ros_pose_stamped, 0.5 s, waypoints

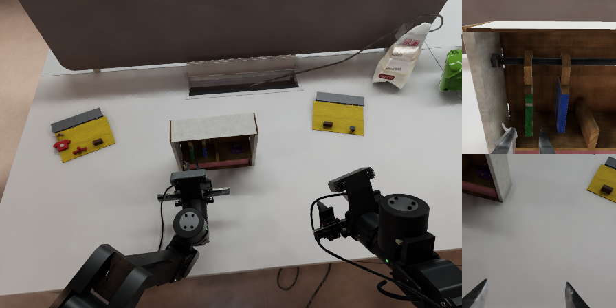R 377 -223 171, 76 22 -61, 28 -96 -1, 58. L 519 76 89, 100 4 0, 4 -100 0, 18. Camera 164 0 748, 51 -3 -86, -6 -100 0
right_pose: {position: {x: 0.3773, y: -0.2233, z: 0.1710}, orientation: {x: -0.889, y: -0.123, z: -0.435, w: 0.065}}
right_gripper: {position: 0.0579}
left_pose: {position: {x: 0.5186, y: 0.0765, z: 0.0887}, orientation: {x: -0.708, y: -0.015, z: -0.706, w: 0.014}}
left_gripper: {position: 0.0175}

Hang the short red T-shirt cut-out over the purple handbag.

right_pose: {position: {x: 0.3772, y: -0.2232, z: 0.1710}, orientation: {x: -0.889, y: -0.123, z: -0.436, w: 0.064}}
right_gripper: {position: 0.0578}
left_pose: {position: {x: 0.5146, y: 0.0767, z: 0.0921}, orientation: {x: -0.707, y: -0.019, z: -0.707, w: 0.019}}
